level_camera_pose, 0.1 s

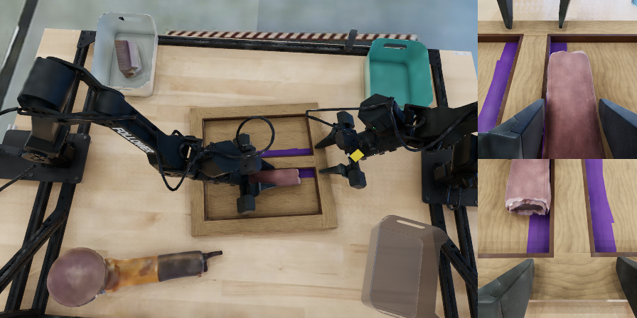R 207 761 293, -71 70 -5, -6 0 100, 57. L 80 757 247, 86 51 6, 7 0 -100, 38. Camera 795, 1 93 36, 100 -1 0
R552690323429570495494500600057 L520689312586551506507500400038

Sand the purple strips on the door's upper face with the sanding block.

R552690323429570495494500600056 L516690311586551506507500400000
